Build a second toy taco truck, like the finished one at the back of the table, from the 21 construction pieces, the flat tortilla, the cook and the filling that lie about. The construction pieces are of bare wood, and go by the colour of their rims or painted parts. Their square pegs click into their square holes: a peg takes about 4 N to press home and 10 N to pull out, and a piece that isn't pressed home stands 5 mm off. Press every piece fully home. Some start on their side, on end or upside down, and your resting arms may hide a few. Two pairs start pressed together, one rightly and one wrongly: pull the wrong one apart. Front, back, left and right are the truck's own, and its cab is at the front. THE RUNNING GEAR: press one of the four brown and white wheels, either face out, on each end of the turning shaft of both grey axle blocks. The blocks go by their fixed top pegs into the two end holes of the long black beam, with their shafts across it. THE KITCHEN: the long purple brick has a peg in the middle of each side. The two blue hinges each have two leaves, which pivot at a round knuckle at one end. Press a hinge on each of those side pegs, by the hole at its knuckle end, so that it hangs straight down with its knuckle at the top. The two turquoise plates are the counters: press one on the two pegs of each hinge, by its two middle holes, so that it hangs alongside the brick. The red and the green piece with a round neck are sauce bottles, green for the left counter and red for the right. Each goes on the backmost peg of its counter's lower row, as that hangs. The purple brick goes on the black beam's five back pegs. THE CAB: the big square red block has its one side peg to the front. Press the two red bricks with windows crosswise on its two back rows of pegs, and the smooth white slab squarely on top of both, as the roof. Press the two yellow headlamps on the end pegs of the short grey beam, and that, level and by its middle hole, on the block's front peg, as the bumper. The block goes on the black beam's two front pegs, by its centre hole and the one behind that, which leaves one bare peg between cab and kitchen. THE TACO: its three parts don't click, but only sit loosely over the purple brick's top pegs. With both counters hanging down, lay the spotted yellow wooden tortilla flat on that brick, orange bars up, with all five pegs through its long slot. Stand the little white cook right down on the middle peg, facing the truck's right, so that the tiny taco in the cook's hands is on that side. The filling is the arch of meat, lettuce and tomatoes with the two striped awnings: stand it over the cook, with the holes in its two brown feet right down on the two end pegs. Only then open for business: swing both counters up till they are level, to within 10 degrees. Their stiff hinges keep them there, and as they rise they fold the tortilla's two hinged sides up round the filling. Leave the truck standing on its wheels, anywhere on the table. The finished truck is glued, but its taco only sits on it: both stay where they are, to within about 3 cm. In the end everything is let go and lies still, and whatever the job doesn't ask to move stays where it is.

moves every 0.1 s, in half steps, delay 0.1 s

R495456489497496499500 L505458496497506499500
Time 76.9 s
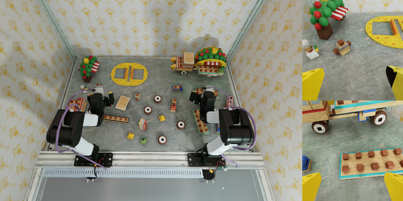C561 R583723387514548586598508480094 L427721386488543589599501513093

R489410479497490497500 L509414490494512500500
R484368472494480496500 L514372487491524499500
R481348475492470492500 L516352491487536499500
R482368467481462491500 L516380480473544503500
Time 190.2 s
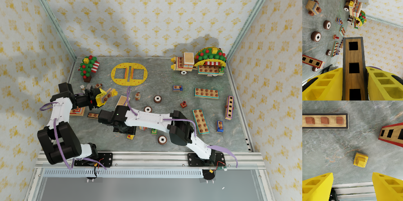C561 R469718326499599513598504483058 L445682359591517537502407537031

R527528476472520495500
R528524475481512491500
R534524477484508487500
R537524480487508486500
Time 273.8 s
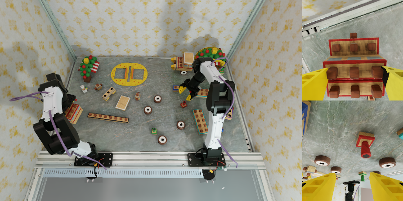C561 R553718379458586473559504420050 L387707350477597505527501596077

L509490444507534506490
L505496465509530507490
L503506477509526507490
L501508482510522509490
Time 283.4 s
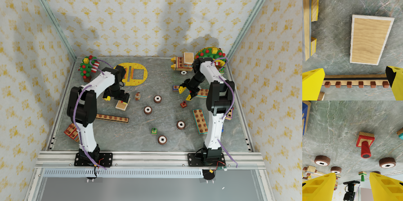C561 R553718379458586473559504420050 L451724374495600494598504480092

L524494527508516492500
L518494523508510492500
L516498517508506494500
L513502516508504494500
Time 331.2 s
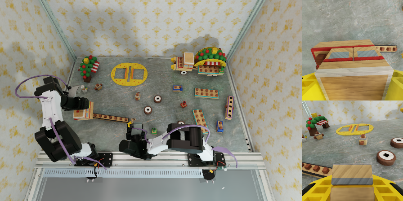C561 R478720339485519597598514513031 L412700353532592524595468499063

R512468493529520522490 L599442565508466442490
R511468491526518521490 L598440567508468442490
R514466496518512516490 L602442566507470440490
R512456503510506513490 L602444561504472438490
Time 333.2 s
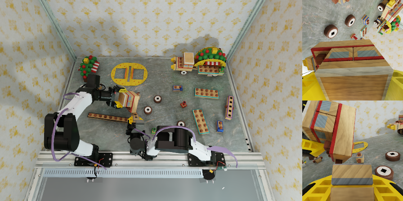C561 R480712343495499600597525505031 L469698366589543517520432570063

R500504500 L532458493501514467490
R500504500 L529466488502516469490
R500504500 L531470485500518470490
R500504500 L530468483500518470490
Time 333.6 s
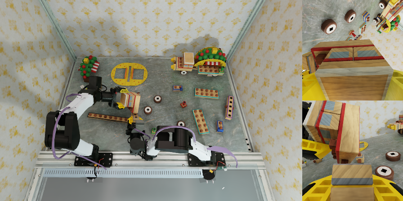C561 R480712343495499600597525505031 L471699365591539515515435575063

R500504500 L530464483502518469490
R500504500 L528464484503518471490
L524464485504518474490
L522462486506516478490
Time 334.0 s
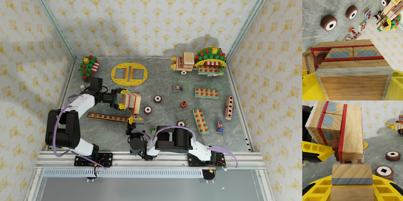C561 R480712343495499600597525505031 L472700365593534513512437577063

L520462485507516480490
L520460485509516479490
L520460485509516479490
L520460485509516479490
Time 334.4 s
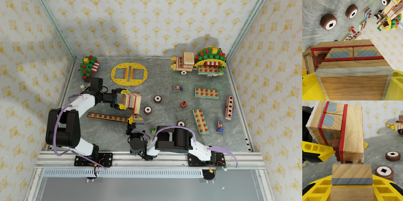C561 R480712343495499600597525505031 L472700364593533512512438577063

L517464489507514482490
L511468491506510484490
L507476495506508489490
L505482496505506491490
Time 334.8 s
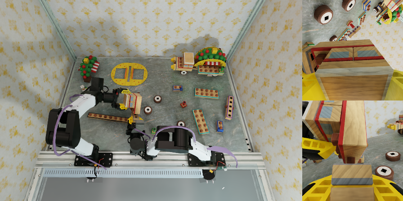C561 R480712343495499600597525505031 L474698363596528509512436576063

L503488497502504495490
L502492499
L501496502
L499498503
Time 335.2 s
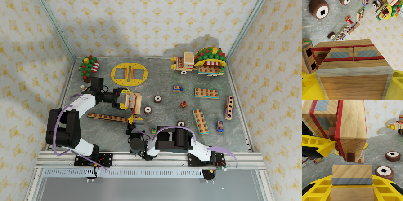C561 R480712343495499600597525505031 L474696363597524507511435575063

L499498503
L499498503
hold
L499498503
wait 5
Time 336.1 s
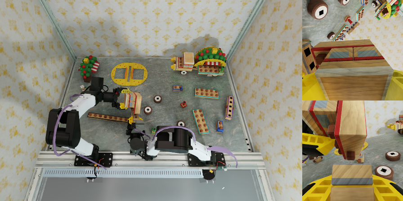C561 R480712343495499600597525505031 L475696363597524507511434574063

hold
hold
L503502497504502498490
L504502494511504495490
L504504490511504495490
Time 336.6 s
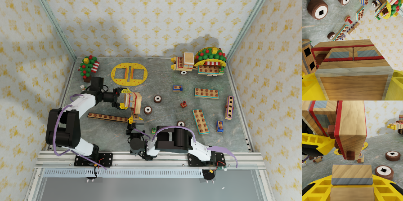C561 R480712343495499600597525505031 L475696363597524507512434574063

L503508486509504496490
L502508484505504496490
L503506486505504496490
L503504486505504496490
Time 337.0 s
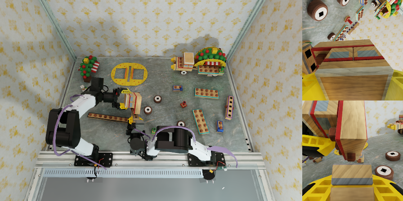C561 R480712343495499600597525505031 L475696363597524507512432573063

L503504488505502496490
L503504488505502496490
L503502488503502497490
L502496490
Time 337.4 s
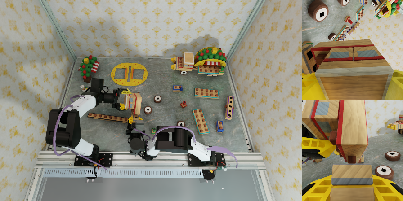C561 R480712343495499600597525505031 L475697362597524507512431572063

L500492496
L500494496
hold
hold
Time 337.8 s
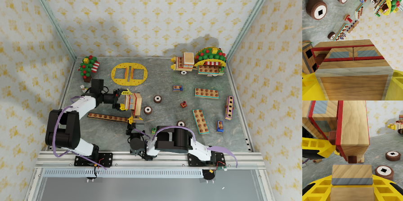C561 R480712343495499600597525505031 L475696361597522506511430570063

hold
hold
hold
L500510494496500500490
L499520487492500501490
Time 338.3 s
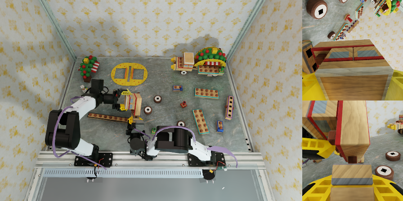C561 R480712343495499600597525505031 L475697361597522506511430571063

L499518487494500500490
L499512492
R501494502500502504490 L499516487490500502490
R502488506500504506490 L499522483486500504490
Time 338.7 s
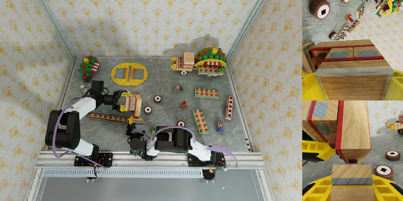C561 R480712343495499600597524505031 L475698360597522506511431571063

R503484507499504509490 L498526479482500503490
R507480510500504511490 L498532475478500505490
R508476514501504513490 L499534472474502506490
R509470516502506514490 L500536470473502507490
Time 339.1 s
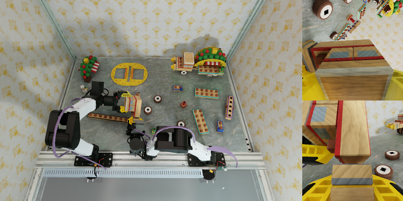C561 R480712343496500600597525504031 L475699359597522506511432572063

R509470516502506514490 L500536470473502507490
R509470516502506514490 L499534472473502507490
R509470516502506514490 L499534472474502506490
R509470516502506514490 L499534472474500505490
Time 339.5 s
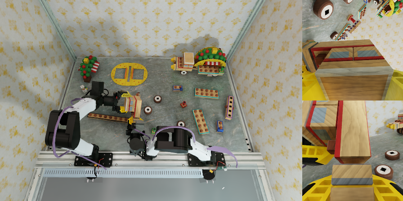C561 R480712343496500600597525504031 L475699359597523506512432572063

R509470516502506514490 L499534472474500505490
R506474515501504513490 L501528476476500506490
R505478511502502510490 L500524480480500504490
R503482507501502508490 L500518485484500503490
R502486506500502506490 L500514489486500502490
R502488504502500504490 L500510494490500502490
R499490503 L500508494490500502490
R502490504 L500508494490500502490
R502490504 L500508494490500502490
R500490504 L500510494490500502490
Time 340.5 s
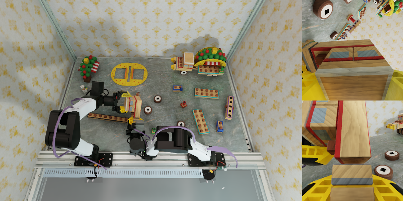C561 R480712343496500600597525504031 L475699359597522506511431572063

R500490504 L500510494490500502490
R500490504 L500510494490500502490
R499492503 L500510494490500502490
R499494503 L500510494490500502490
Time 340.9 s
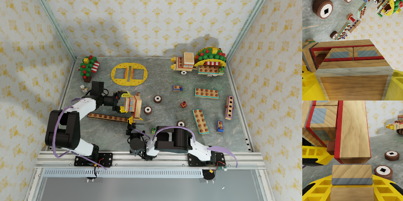C561 R481712343496499600597525504031 L475699359597522505511432572063

R499496503 L500510496490500502490
R499496503 L500512496493500503490
R499498503 L500512496493500503490
L500512496492500501490
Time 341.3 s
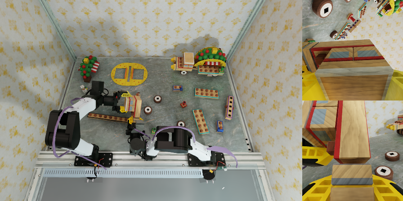C561 R481711343496499600597526504031 L475699359597522505512432572063

L500512496492498501490
L500512496492498501490
L500512496492498501490
L500512496492498501490
L500512496492498501490
L500512496494500500490
L500512496494500500490
R503492507500502504490 L500514489494500502490
R505484511499504509490 L502518484495502504490
R508478514501506513490 L501524478489502505490
R510472518500506515490 L501532471483502507490
R513466521501508519490 L502540464477502508490
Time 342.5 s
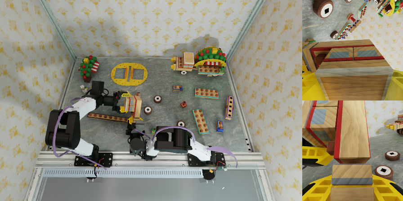C561 R480712343496499600597526504031 L475699359597522505512432573063

R515462526500510522490 L502546458473502509490
R519456529502512525490 L501552452467504510490
R520450533503514527490 L502556447463504511490
R520450533503514527490 L502552447468504511490
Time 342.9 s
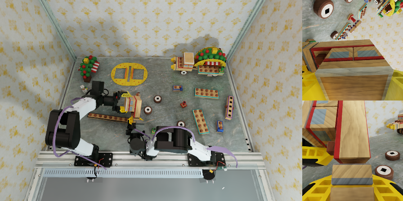C561 R480712343496499600596526504031 L475699359597523505512432573063

R520450533504514529490 L503552445470506511490
R520450533504512529490 L501552445469502509490
R520450533502512530490 L497554447466498508490
R520450531502512530490 L498556449458498509490
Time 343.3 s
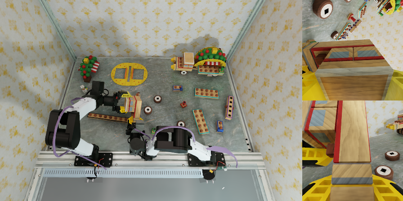C561 R481712343496499600597526504031 L475699359597522505513430571063

R520450531504512529490 L499558451455498511490
R520448531504512529490 L501556452453504513490
R520448531502512530490 L503554451454506515490
R520448531502512530490 L505552450461506515490
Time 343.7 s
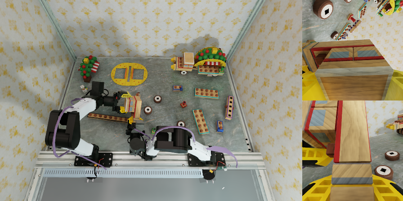C561 R481712343496499600597526504031 L475699359597522505513431571063

R519448529504512529490 L503550446464506513490
R516456522503510523490 L500542454469502509490
R512462519501508519490 L498534464474498506490
R510468513502506514490 L498526470480498504490
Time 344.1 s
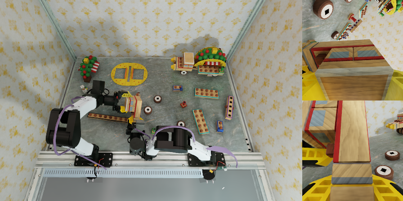C561 R481712343497499600596527503031 L475699359597523504514431571063

R507474510500504511490 L499520477484498504490
R506476508500504511490 L500518478486498504490
R505478507501502508490 L499514483490500502490
R502482506500502506490 L499508487492498501490
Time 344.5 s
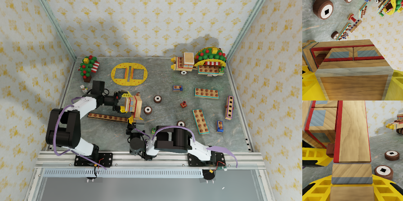C561 R481712343497499600596526503031 L475700359597523504513431571063

R501484502500500506490 L499504492496500502490
R500488500500500504490 L500500494498500501490
R499492498501498502490 L498498496500500500490
R498492496 L498496496
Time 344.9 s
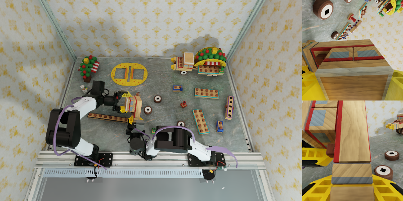C561 R481712343497499600597526503031 L475700359597523504513431571063

R499492498 L498498496
R498492496 L498498496
R499492498 L498498496
R499492498 L498498496
R498492496 L498498496
R499492498 L498498496
R499492498 L498498496
R499492498 L498498496
R499492498 L498498496
R498492496 L498498496
R499492498 L498498496
R499492498 L498498496
R499492498 L498498496
R499496498500500500490 L498498496
R500500500 L498498496
R500500500500500500520 L498498496
R500500500500500500520 L498498496
R500500500500500500518 L498496496
R499508492499498492500 L500484511514500498490
R499508492499498492500 L500484511514500498490
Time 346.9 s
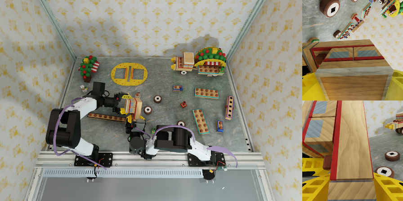C561 R481711344498499600596529502049 L475701357597524503514435575063

R499508492499498492500 L500484511514500496490
R499508483499498492500 L499484509514500496490
R500508474499498492500 L500484511514500498490
R502508458499498492500 L499484509514500496490
R504510448499500492500 L499484509512500497490
R506510452499500492500 L495454515512500497490
R509514466499502492500 L494422522512500497490
R512518482498504490500 L489394526512500497490
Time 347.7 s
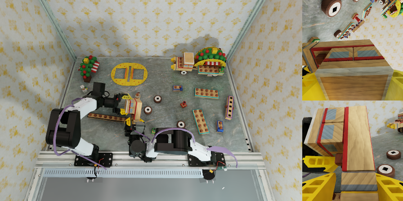C561 R480709340496498600595531505050 L475701357597524502514436576063

R512522486499504487500 L491404521514500496490
R509522485498502486500 L480414526512498502490
R509522485498502486500 L470424532508496508490
R507522486499502487500 L466428538508496509490
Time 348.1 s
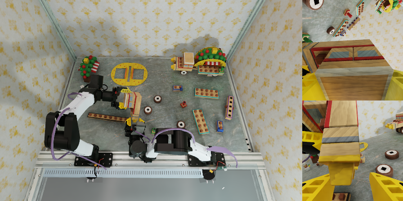C561 R480709339497499600595531503050 L475688360597524503515432572063

R506520489500500489500 L461446547514496522490
R504518494499500492500 L459474546513496536490
R504514498500500494500 L454494550515498546490
R500508500 L448504552518500549490
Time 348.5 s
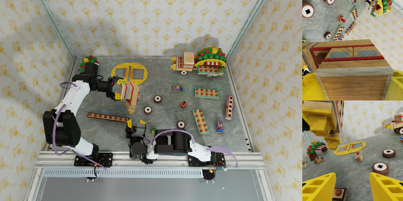C561 R481711338498499600596528503050 L470678368594533508521427565063

R497506499 L446520551518504553490
R498504501 L445534549516506554490
L448546546517510556490
L448552542517512556490
